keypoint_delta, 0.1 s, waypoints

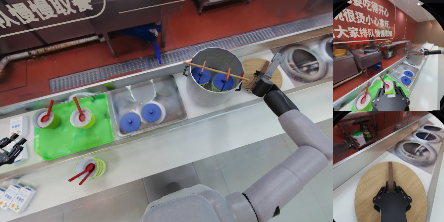R 570 805 526, 46 59 66, 82 -1 -57, 18. L -501 529 87, 44 26 86, 89 0 -45, 30. Camera 845, 0 94 34, 100 0 0

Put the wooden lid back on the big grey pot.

R500481501514499491485500511 L500500500495501501503500497
